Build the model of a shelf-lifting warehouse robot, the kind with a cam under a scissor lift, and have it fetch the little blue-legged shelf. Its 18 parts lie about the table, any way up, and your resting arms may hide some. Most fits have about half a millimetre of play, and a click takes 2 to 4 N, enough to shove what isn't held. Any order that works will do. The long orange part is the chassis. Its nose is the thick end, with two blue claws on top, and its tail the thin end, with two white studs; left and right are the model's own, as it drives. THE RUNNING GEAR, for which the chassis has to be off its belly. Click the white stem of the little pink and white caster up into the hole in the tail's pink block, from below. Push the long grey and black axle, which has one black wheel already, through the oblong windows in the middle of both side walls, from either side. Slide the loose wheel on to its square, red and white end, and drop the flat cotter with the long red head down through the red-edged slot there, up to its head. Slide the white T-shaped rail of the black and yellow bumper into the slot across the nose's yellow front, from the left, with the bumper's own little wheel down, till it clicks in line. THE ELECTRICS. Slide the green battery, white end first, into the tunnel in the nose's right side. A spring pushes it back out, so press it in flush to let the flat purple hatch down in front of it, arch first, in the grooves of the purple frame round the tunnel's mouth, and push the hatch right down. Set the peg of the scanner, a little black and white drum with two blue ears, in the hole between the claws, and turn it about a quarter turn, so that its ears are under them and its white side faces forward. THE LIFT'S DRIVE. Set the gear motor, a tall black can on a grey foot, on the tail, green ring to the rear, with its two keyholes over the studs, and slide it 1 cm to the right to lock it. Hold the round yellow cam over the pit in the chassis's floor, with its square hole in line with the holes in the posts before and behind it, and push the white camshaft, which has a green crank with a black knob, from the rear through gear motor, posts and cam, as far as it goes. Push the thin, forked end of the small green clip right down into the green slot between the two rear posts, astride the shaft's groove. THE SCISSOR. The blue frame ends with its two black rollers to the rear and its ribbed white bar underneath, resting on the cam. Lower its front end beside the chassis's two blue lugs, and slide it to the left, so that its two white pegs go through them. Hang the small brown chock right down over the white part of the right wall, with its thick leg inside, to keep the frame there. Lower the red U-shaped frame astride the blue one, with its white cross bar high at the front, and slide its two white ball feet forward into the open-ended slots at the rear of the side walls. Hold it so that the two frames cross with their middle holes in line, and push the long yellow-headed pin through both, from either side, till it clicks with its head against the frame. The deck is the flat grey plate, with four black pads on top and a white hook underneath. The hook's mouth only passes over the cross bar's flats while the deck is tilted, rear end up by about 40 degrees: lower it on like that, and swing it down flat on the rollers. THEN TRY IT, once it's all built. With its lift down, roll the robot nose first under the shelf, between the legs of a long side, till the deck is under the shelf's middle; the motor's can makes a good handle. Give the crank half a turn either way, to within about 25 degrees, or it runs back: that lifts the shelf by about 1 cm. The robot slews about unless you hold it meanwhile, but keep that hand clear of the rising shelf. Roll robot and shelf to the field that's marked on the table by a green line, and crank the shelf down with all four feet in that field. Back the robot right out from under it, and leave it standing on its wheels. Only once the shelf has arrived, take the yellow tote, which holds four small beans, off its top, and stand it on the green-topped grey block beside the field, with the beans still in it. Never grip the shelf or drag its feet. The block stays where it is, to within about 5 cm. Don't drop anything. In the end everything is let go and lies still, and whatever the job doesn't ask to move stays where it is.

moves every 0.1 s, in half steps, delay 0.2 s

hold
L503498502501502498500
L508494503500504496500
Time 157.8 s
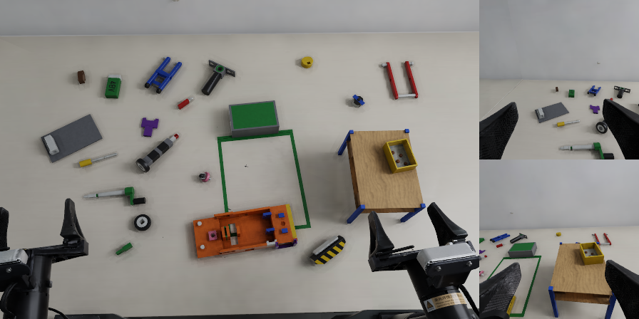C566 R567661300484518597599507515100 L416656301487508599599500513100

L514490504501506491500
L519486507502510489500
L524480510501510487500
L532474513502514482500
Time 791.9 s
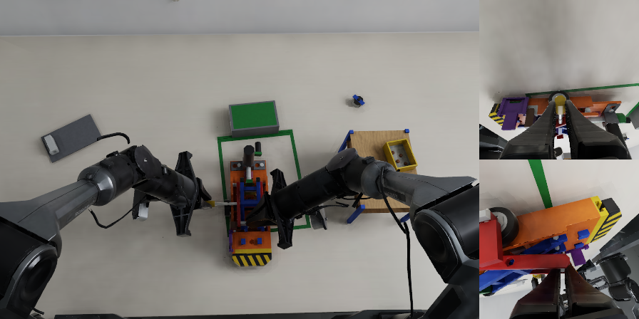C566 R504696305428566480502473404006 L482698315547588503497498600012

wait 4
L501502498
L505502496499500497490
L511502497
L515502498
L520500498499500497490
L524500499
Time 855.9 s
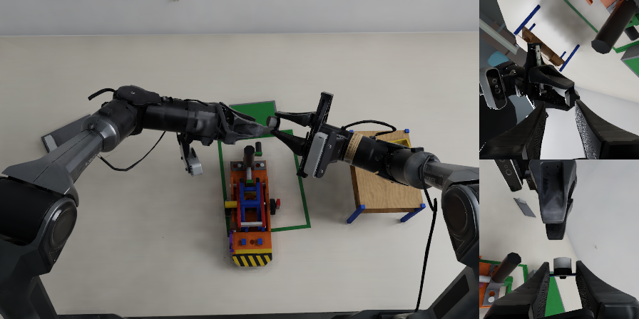C566 R516669347412517545523432570031 L507665341591540508467560573035

L504504509
L506502506
L506500506
L504500505
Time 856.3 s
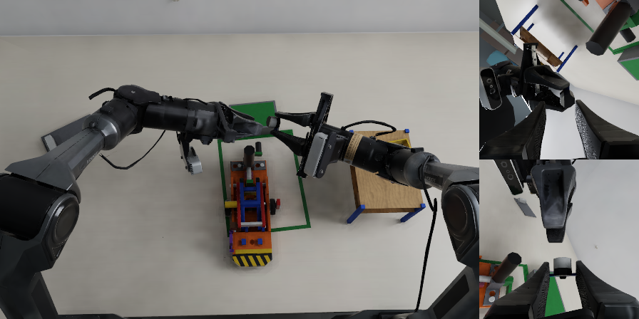C566 R516669347412517545523432570031 L506666342591540508467561572035

L504500505
L504500505
L502498504
hold
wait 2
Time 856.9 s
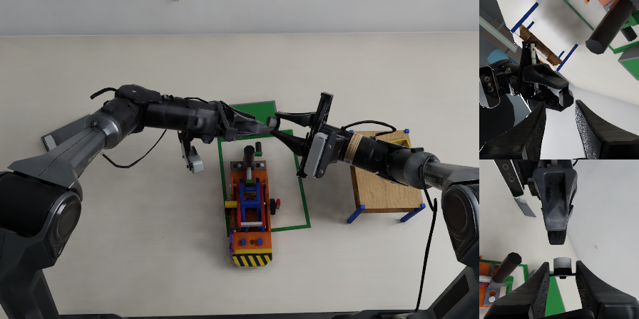C566 R516669347412517545523432570031 L507666343592540508467562571035

hold
L508500498501494506500
L517500496504488512500
L520500498506482518500
L523498493506480520500
L519500493507480523500
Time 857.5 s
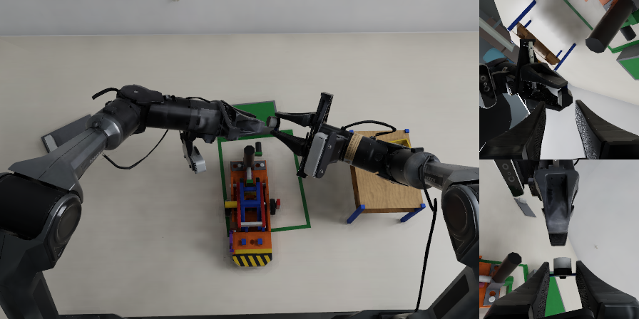C566 R516669347412517545523432570031 L508666344590542511463561570035

L516504493508480526500
L514510497507486519500
L512512500504492512500
L511514502503498507500
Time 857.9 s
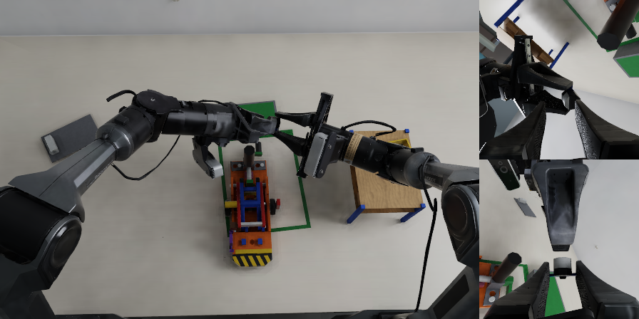C566 R516669347412517545523432570031 L512665343584550521450555567035

L511514502503498507500
L509514505504500505500
L510514506504500505500
L512512507
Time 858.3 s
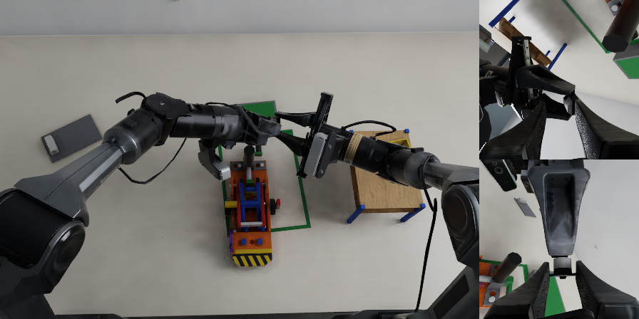C566 R516669347412517545523432570031 L514667343582552523448554566035

L510510504
R497500498 L508508503
R495500497 L504508500502500504466
R495498497 L504508500502500504466
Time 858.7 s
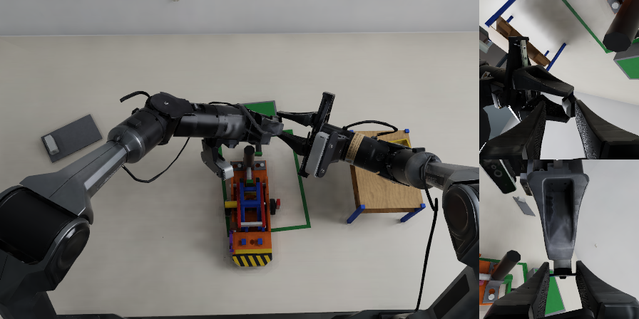C566 R517669347413517546523432570031 L515667344582552523448553566035

R494498499 L508506495503502502480
R494496499 L511504490
R494496499 L512504488
R494496499 L511504490
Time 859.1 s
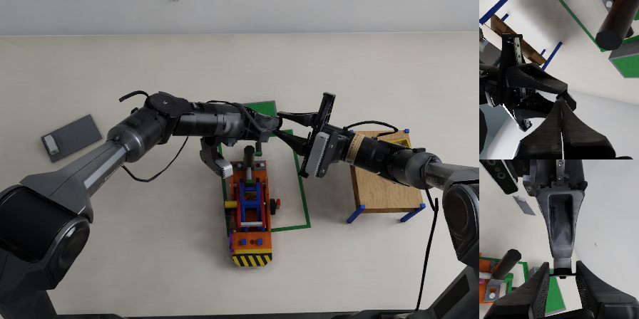C566 R518670347413517546523433570031 L514668345581553525446553566000

R494496499 L511504490
R494496499 L509504489
R492496497 L509502489
R492496497 L509502489
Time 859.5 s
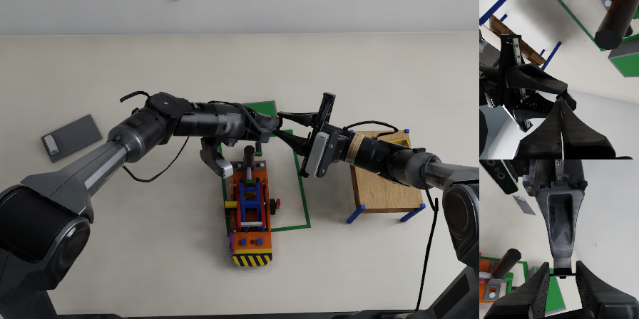C566 R518670347413518546523433570031 L514668345581553525446552566000

R493496496 L509502489
R495496497 L509502489
R493496496 L509502489
R493494496 L509502489
R493494496 L505500496500502500535
R493494496 L500500500500500500535
R493492496 L492496497500500500525
R493486496 L481494500499498502506
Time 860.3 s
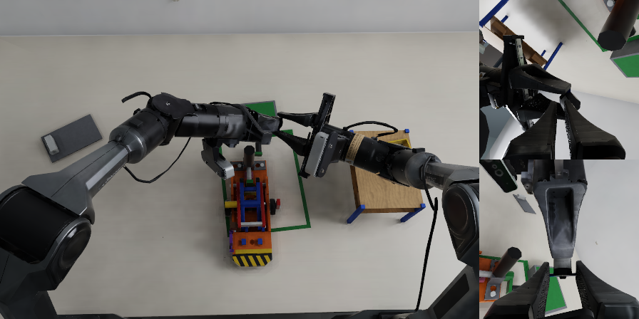C566 R518671347413519546523433571031 L516668344582553524447551567020

R495486497 L472488497
R495488497 L461482495
R498492499 L452480494
R504498505 L449478495
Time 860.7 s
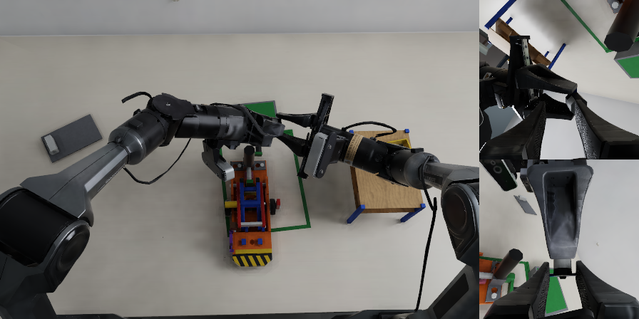C566 R517670347413518545523433571031 L515667343582553523448552568035

R511504509 L459484498
R514510511499506494490 L467490503
R513512510498506496490 L474492508
R511512509498506496490 L476494509
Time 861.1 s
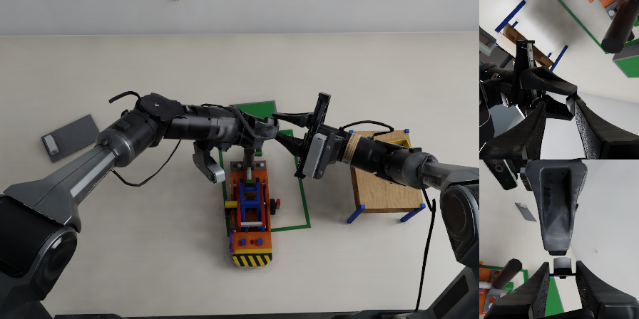C566 R515668346411515543523432570031 L512665340582553522449552568035

R510510506498504496490 L477494511
R507508504 L477494511
R503506502 L480496509
L488498504
